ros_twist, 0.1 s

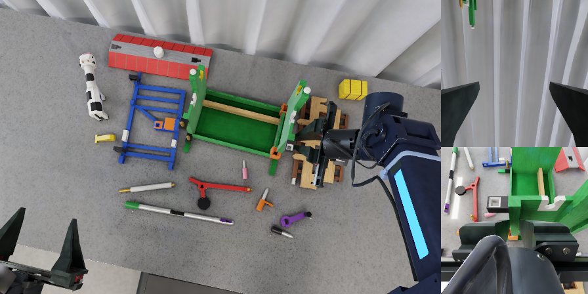R 479 -147 148, 6 69 -72, 100 -7 1, 14. L 246 248 290, 100 -2 -9, 2 100 -5, 86. Camera 311 -16 768, 21 3 -98, 18 -98 1

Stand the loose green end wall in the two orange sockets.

right_twist: {linear: {x: 0.005, y: -0.003, z: 0.012}, angular: {x: 0.02, y: -0.03, z: -0.02}}
right_gripper: {position: 0.000}
left_twist: {linear: {x: 0.000, y: 0.000, z: 0.000}, angular: {x: 0.00, y: 0.00, z: 0.00}}
left_gripper: {position: 0.086}
